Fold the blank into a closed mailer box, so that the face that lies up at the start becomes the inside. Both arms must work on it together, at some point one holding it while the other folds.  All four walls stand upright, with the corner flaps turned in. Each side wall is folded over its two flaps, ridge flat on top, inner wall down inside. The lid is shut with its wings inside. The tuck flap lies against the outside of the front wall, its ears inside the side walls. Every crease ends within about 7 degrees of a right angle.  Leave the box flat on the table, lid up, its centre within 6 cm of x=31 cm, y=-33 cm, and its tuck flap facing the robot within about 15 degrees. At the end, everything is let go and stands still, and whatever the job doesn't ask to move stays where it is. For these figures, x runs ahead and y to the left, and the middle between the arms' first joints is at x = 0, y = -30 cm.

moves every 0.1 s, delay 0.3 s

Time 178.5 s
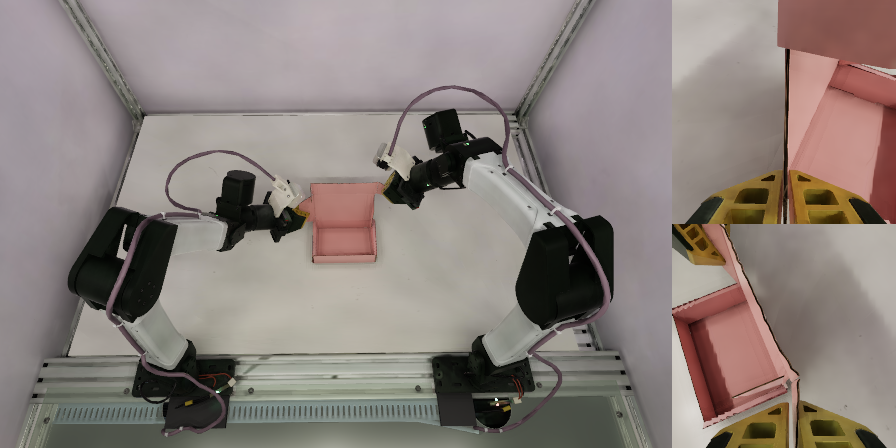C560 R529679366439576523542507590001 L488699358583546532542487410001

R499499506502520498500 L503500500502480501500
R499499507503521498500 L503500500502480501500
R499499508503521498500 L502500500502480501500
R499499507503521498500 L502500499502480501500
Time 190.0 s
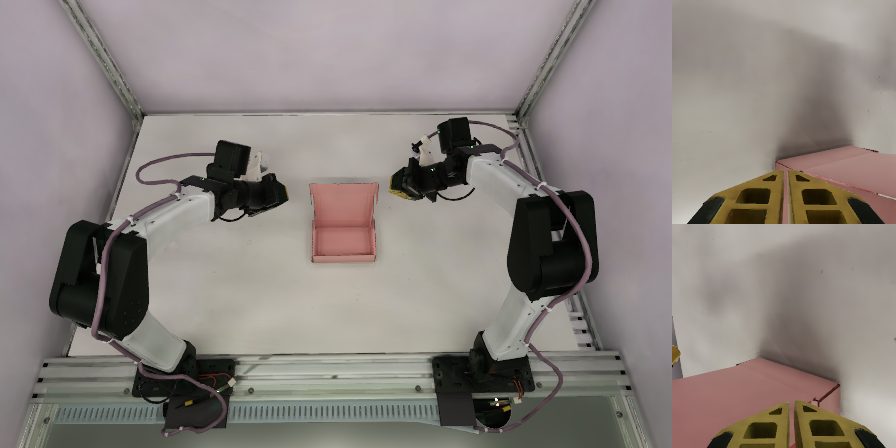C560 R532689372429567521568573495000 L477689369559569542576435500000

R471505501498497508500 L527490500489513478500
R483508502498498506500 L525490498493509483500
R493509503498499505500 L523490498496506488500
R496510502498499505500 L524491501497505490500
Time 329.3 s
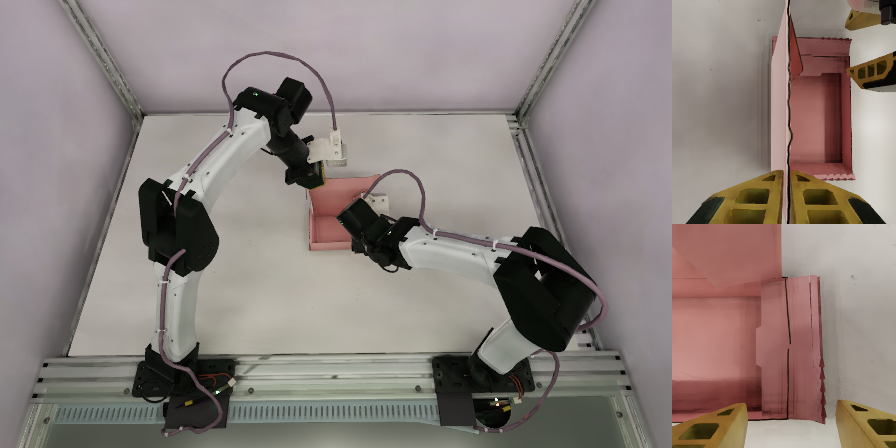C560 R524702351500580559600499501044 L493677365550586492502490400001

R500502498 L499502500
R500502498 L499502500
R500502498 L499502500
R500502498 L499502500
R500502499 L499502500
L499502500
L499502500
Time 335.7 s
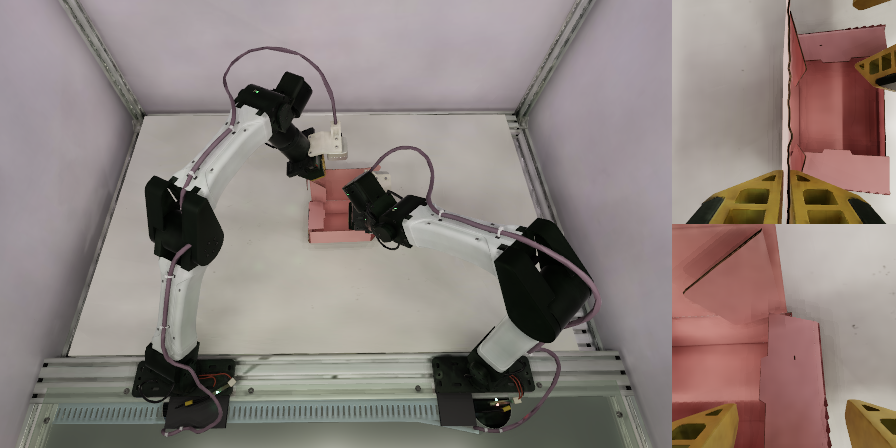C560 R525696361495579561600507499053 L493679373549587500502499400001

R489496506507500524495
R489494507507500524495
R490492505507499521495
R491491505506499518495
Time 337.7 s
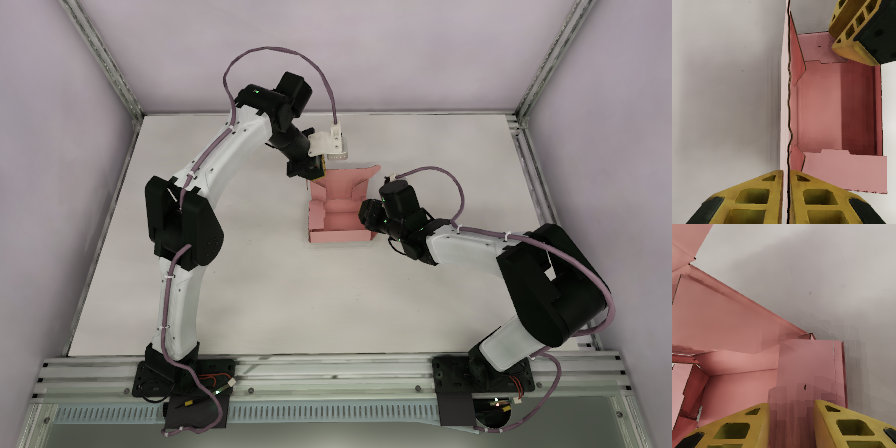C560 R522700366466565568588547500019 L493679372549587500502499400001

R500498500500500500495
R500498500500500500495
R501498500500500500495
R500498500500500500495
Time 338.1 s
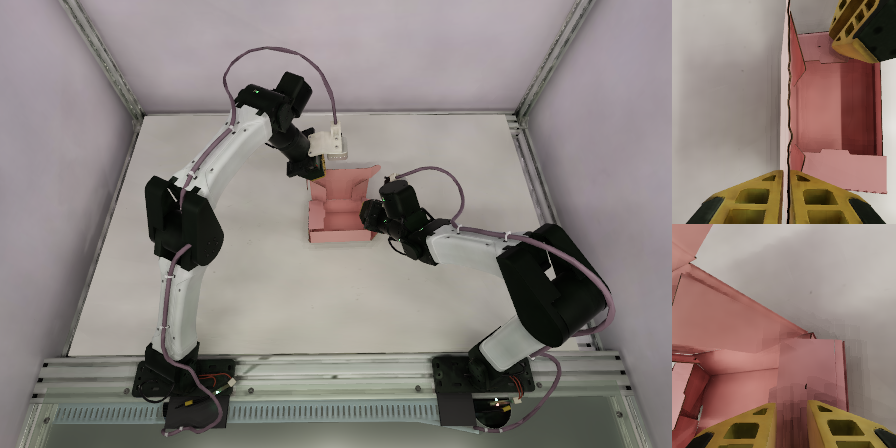C560 R522700366466565568588547500012 L493679372549587500502499400001

R500498500500500500495
hold
hold
hold
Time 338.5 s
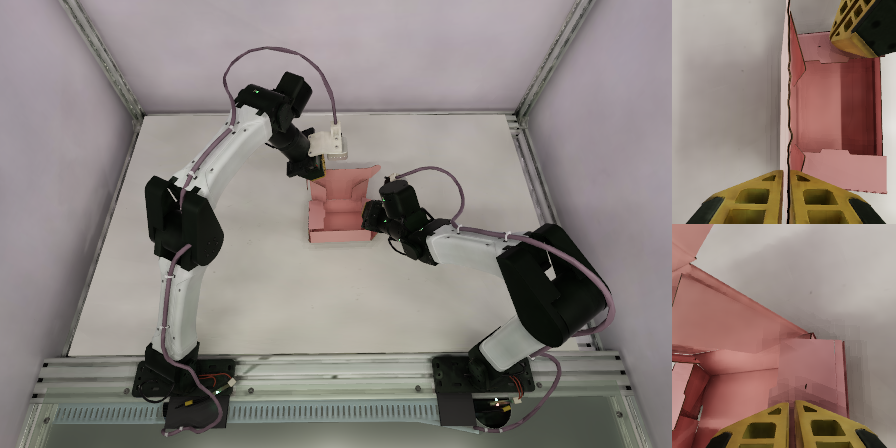C560 R522700366466565568588547500000 L493679372549587499502499400001

R500500500500500500508
hold
hold
R500505501
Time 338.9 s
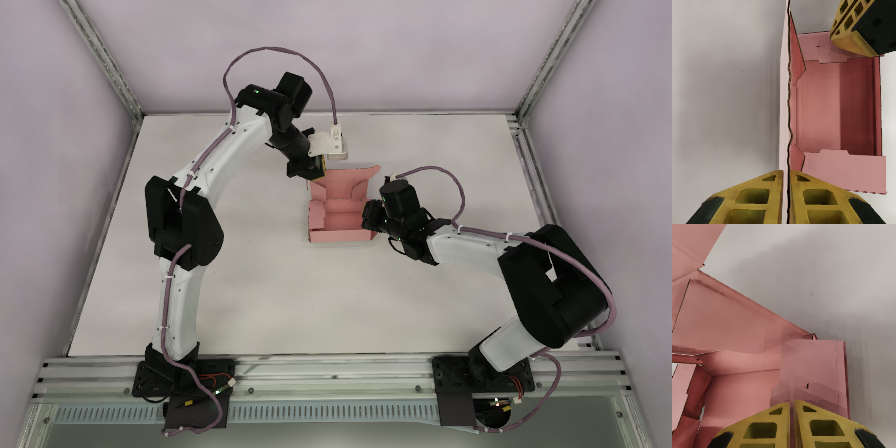C560 R522699366466564568588547500000 L493679372549587499502498400001

R500509503
R500511501 L500499501
R499513500 L500498501
R499515498 L500498502
R499518495 L500497503
R499520493 L500497503
R498520493 L501496504
R498518495 L501496504
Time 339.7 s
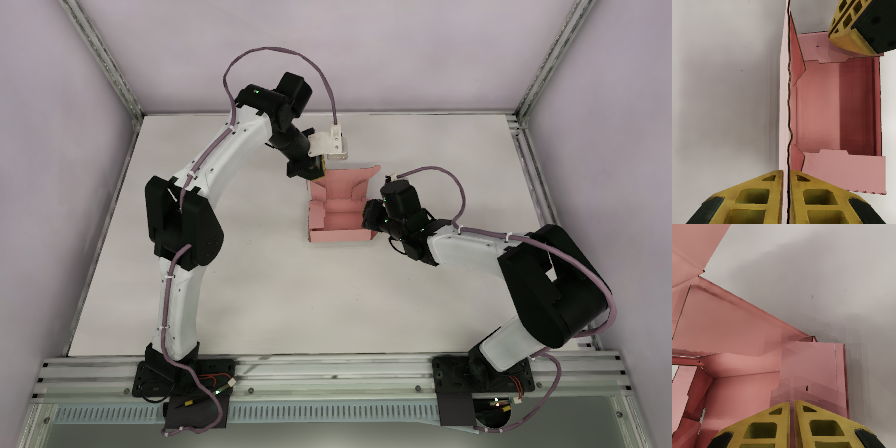C560 R522699366465564569588548500000 L493679372549587499502498400001

R497517496 L501496506
R497517497 L501498506
R497518497 L501500506
R497519497 L501502507
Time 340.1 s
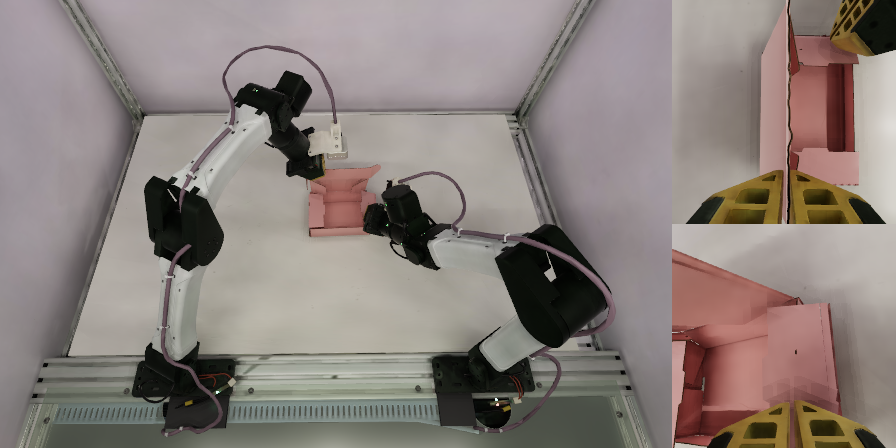C560 R523702365465564569588548500000 L493678372549587499501498400001

R497518497 L501503507
R496517497 L501504507
R497516496 L501506507
R497516496 L501508507
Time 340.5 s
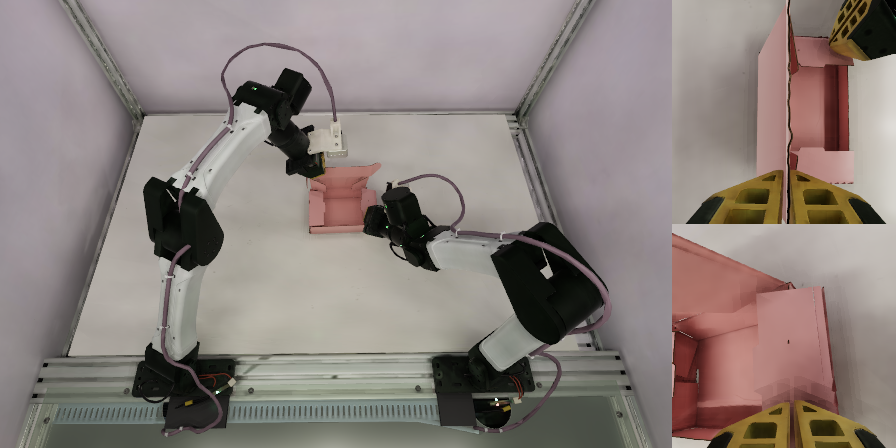C560 R523703365465564569588548500000 L493676372550587500501499400001

R498516495 L501507507
R498516495 L500508506
R498516495 L500507504
R499514495 L499504503
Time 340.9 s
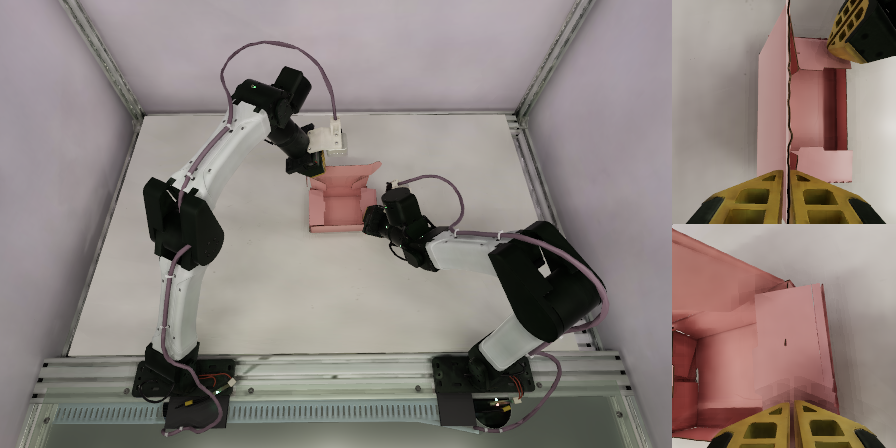C560 R523703365465563569587549500000 L493676373550587500501499400001

R500511496498500498500 L499501502
R502508496498500498500 L499499502
R503508496498500498500
R504508496497501497500
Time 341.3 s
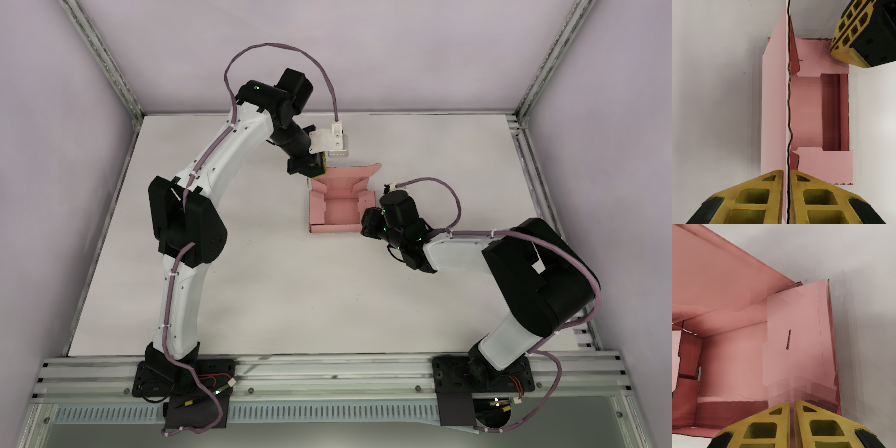C560 R521705365464562570587549501000 L493678373549587499501498400001

R504508497497501497500
R504508497497501497500
R503508497497500498500
R503508497497500498500
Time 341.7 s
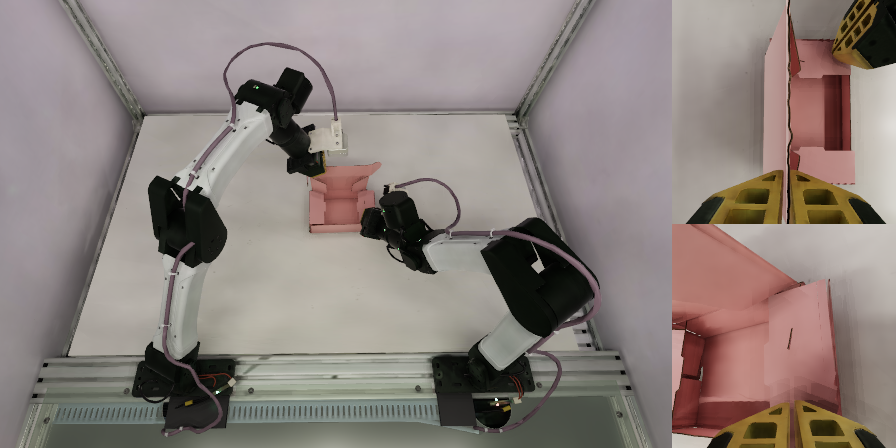C560 R521705365464562570587549502000 L493678374549587499501499400001

R502499498497500498500
R501490499497500498500
R501483499497500498500
R501475499
R501475499 L500499500
R499472502 L500498500
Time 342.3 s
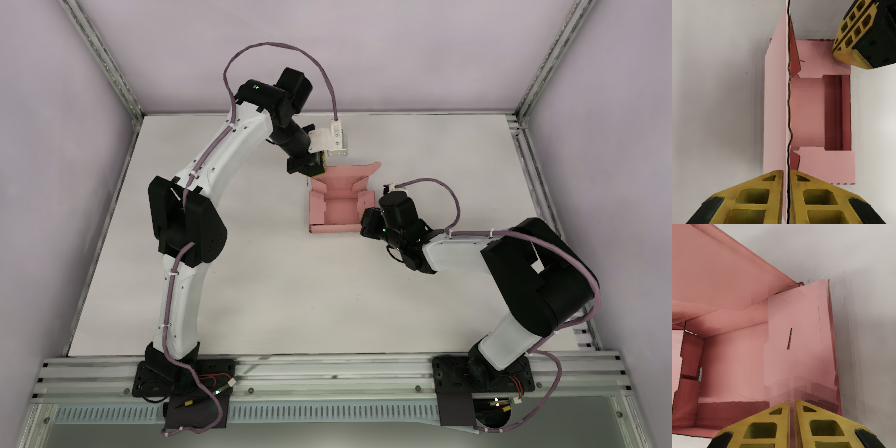C560 R521705365465563569588548500000 L493677374549587499501499400001

R496471501500498505500 L500496497
R495472498498496509500 L500496493
R494472495496494512500 L500497485
R493471494496493515500 L500497478
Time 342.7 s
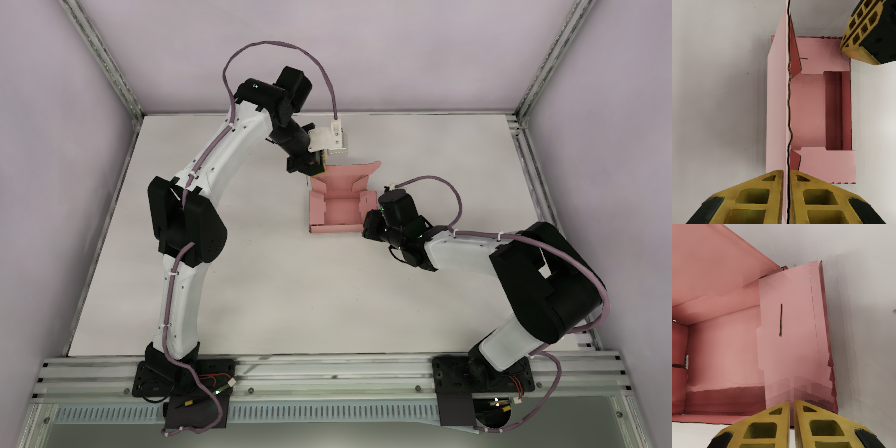C560 R523706362467569565589545498000 L493677374549587500501499400001

R493471494496492516500 L501494469
R493472492495491517500 L501487468503500500500
R492475489494491517500 L504485468505500499500
R493477487494491517500 L507485469506500499500
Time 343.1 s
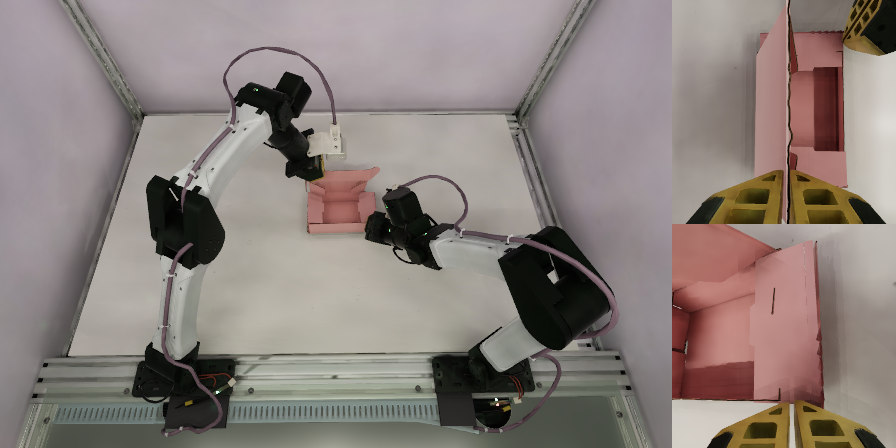C560 R523705358460572557587550497000 L491679369548587495501494400001

R492477486494490517500 L506488474506499499500
R492477486494490517500 L505491479506499499500
R491476487495491515500 L504494487506499499500
R491477486497492514500 L503495491506499499500
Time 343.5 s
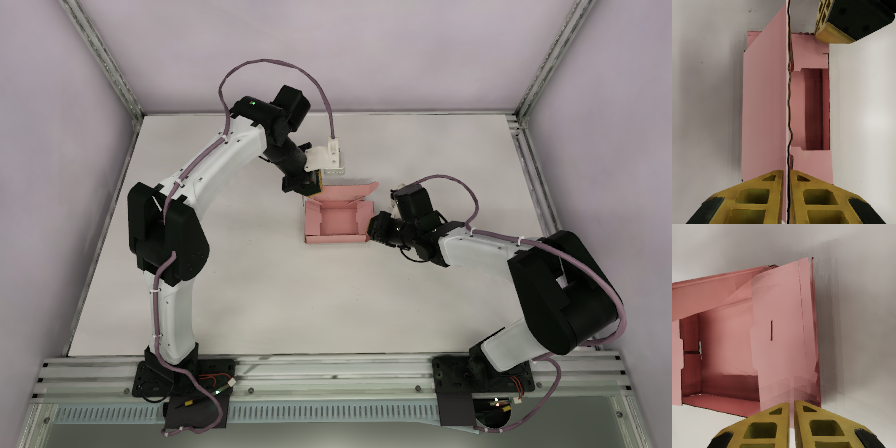C560 R523705354449573546581559496000 L491678359548587494500493400001

R492476491499494512500 L504494495506499500500
R494478493502496510500 L503494495506499500500
R494478497504497508500 L503494496505499500500
R494479497505498507500 L502495495505499500500
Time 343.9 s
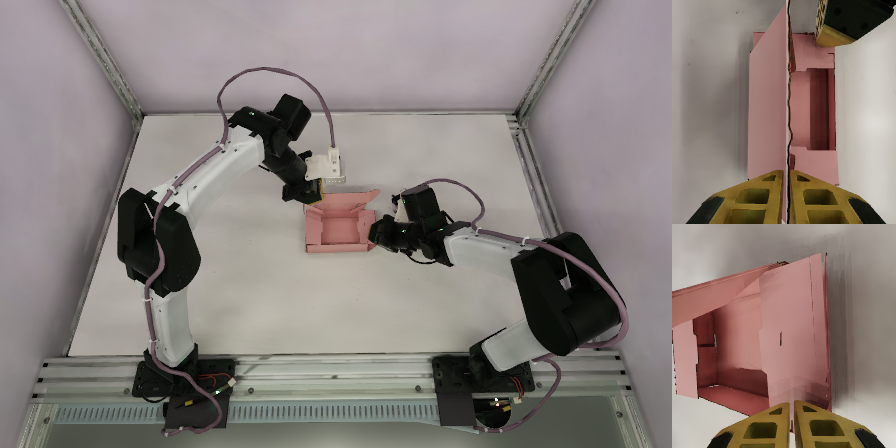C560 R522706349442572537576564495000 L492679356549587495501494400001

R493479503506498507500 L502494495505499500500
R493481506507498507500 L502494495505499500500
R492483508507498507500 L502494495504499501500
R491483508507498507500 L502493496504499501500
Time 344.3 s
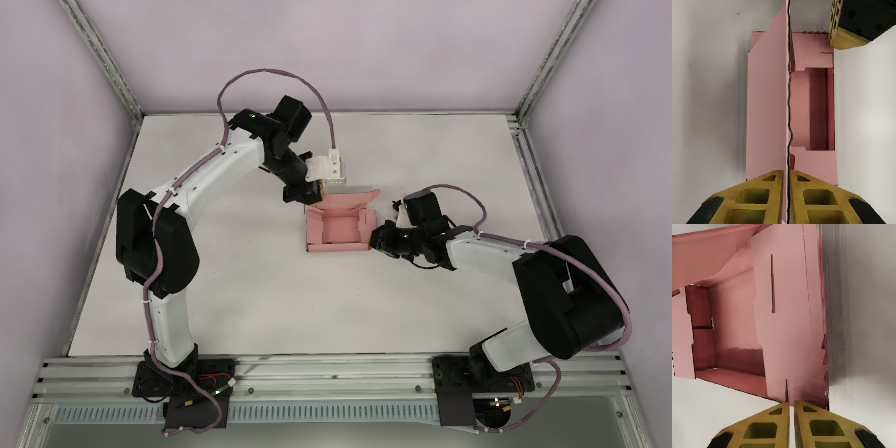C560 R522707346440572534575565493000 L492680356549587496501495400001

R492483508506498506500 L502493496504499500500
R492483508506498506500 L502494497504500500500
R492483507506498506500 L501494498
R492483508506498506500 L501495500
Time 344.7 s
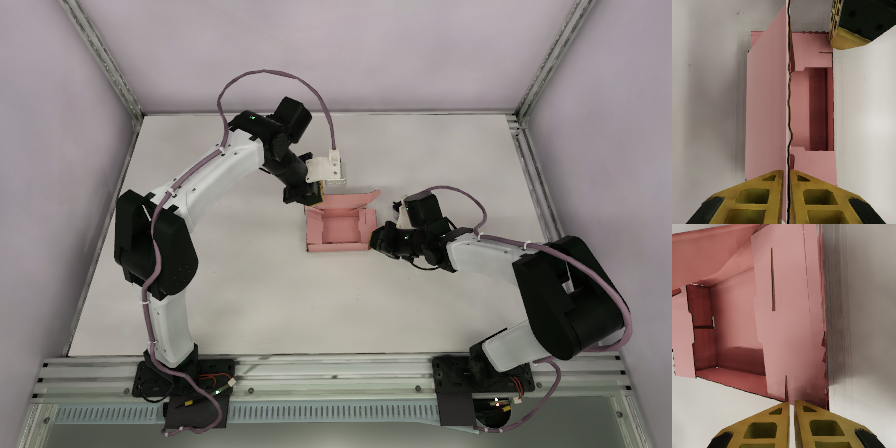C560 R522707346439571535575566494000 L492680356549587497502496400001

R492483508506498506500 L501498500
R493484507505498505500
R495486506505499504500
R496488505504499503500
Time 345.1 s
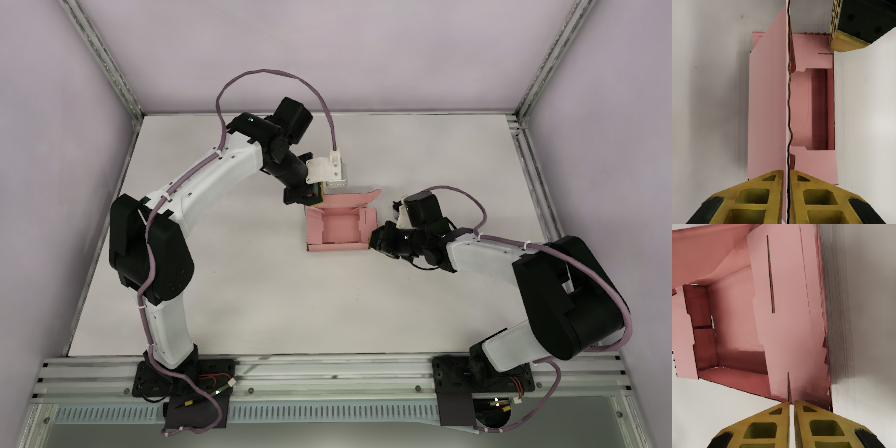C560 R522706346439571535574567495000 L492678356549587500502499400001

R498490504503500502500
R499491503
R499492503
R500494503
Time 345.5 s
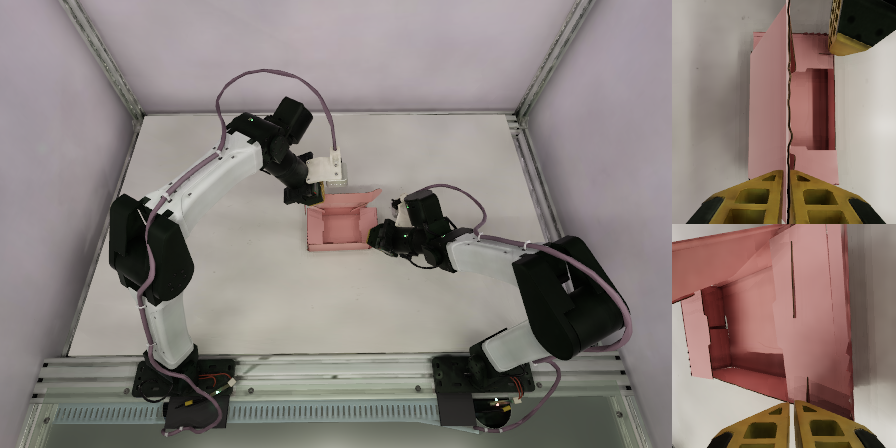C560 R520705347436568536572569497000 L492678356549587500502499400001

R500496502
R500498502
R499498502
R500498502
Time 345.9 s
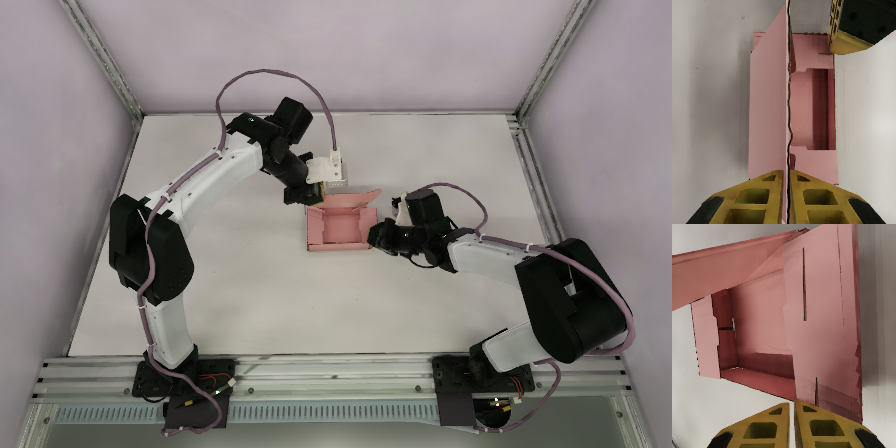C560 R520703347435567537571570498000 L492678356549587500502499400001

R500498502
hold
hold
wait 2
R500502505498499502500
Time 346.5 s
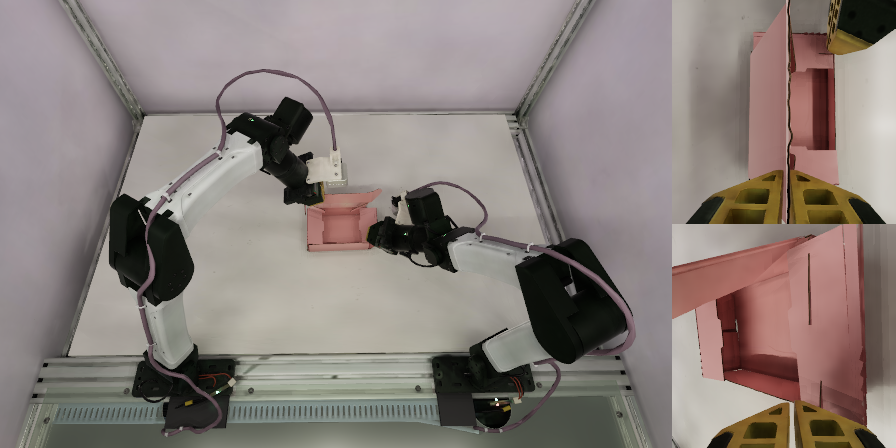C560 R520703348435566537571570499000 L492678356549587500502499400001

R499503510497497504500
R498504514496495505500
R498511514494494505500
R498517505495494503500 L499501501
R498520498496495502500 L498502504500500499500
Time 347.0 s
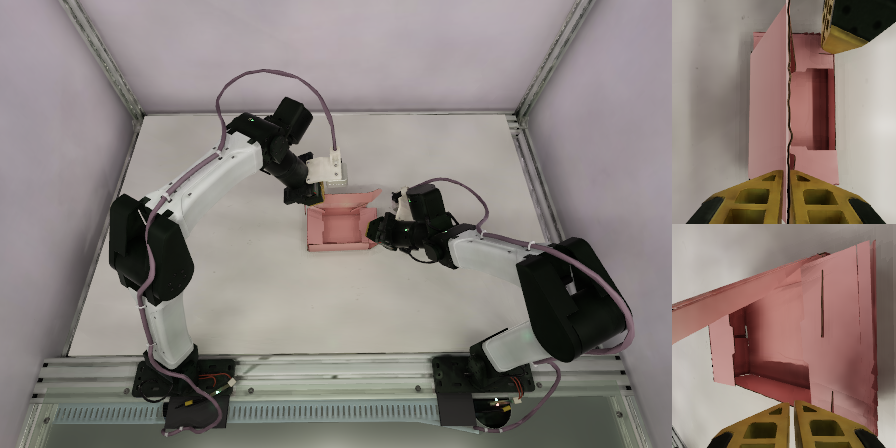C560 R519701351433564538569573499000 L492678356549587500502499400001

R499521494497496501500 L497503506
R500522496499497500500 L496504508500500498500
R502524496 L498504506
R503526495 L498504507
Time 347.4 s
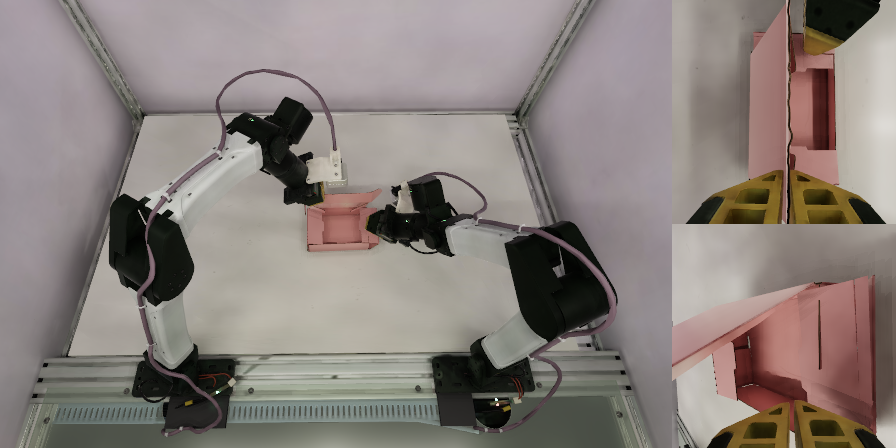C560 R518702354430563534566575498000 L492678356549587500502499400001

R504524493498498499500 L498503507
R504522491497498499500 L498503508
R504520491497498499500 L497502511
R504519491497498499500 L497501515
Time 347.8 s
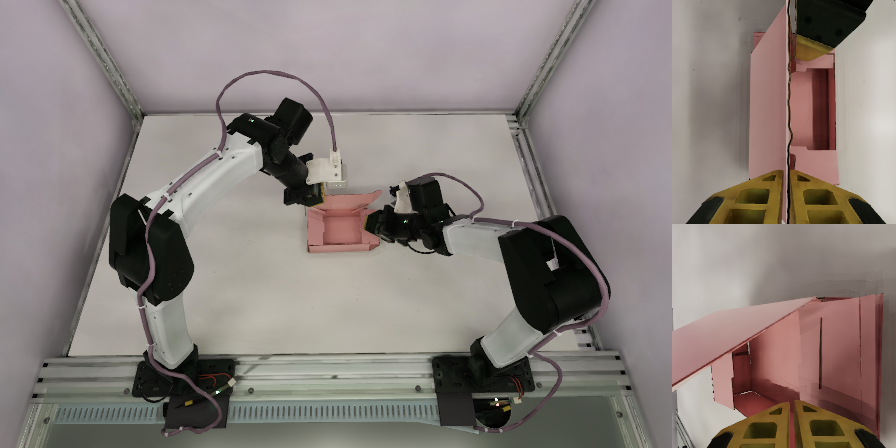C560 R518704355429562534565576499000 L493679355550587499501498400001

R504520490497498499500 L498500517
R504520490497498498500 L500499519
R504518491497498498500 L501500519501500499500
R502514491496498498500 L502501519
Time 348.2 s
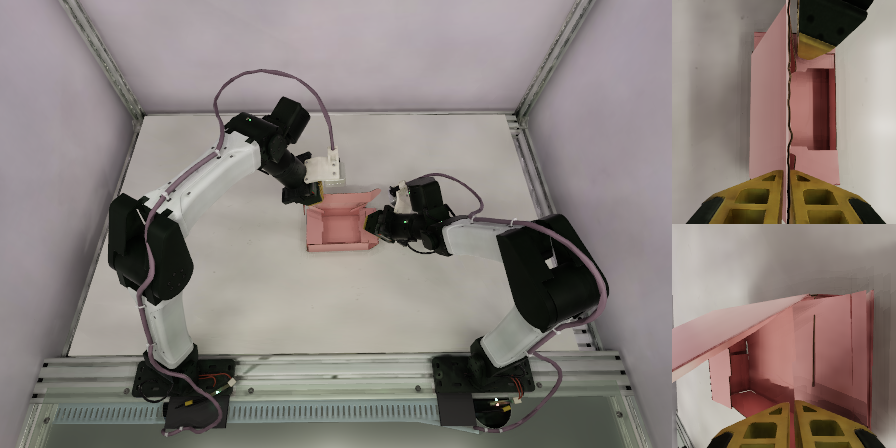C560 R518705355429561534565576500000 L492678357550586500501499400001

R501511492496499499500 L502500518
R501510492496499499500 L503500519
R502509493496500498500 L502501519
R502509493496500498500 L502501518501500499500
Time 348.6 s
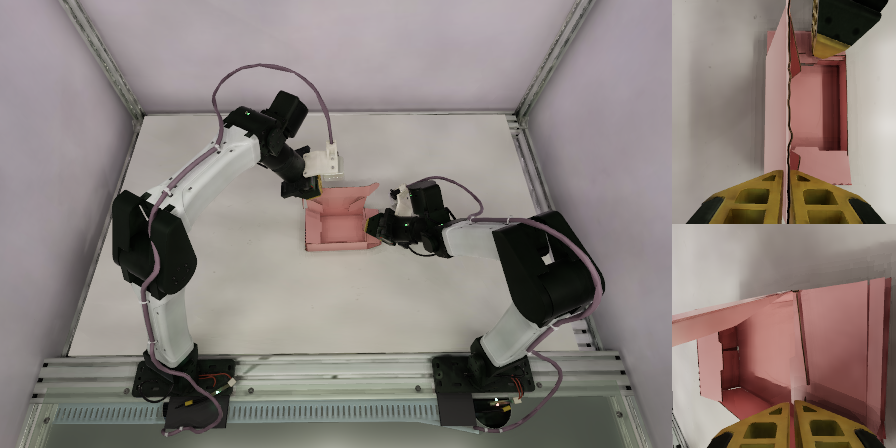C560 R519707355428561534565576501000 L491678361550587501501500400001

R502508493496500498500 L503502514
R502508493496500498500 L503502513
R502508493496500498500 L503502515
R502508493496500498500 L503503516
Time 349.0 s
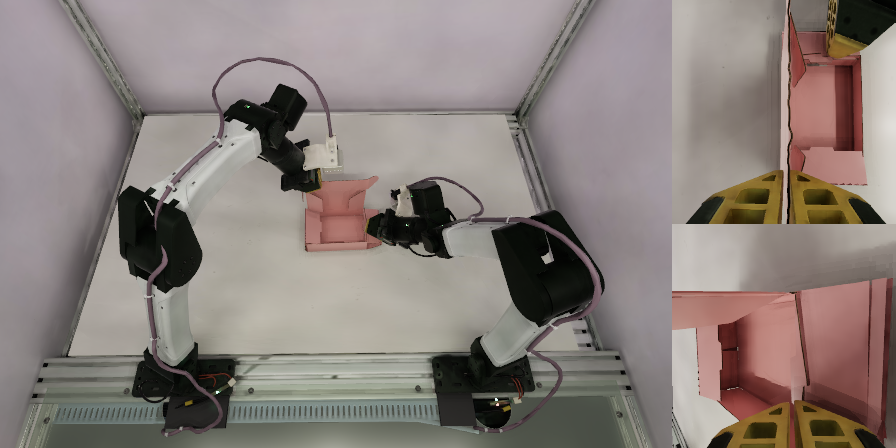C560 R519707355428560534565576502000 L491677364550587502502501400001

R502508494496500498500 L502503517
R502508493496500498500 L502504517
R502508494496500498500 L502504515
R502507494496500498500 L502504512
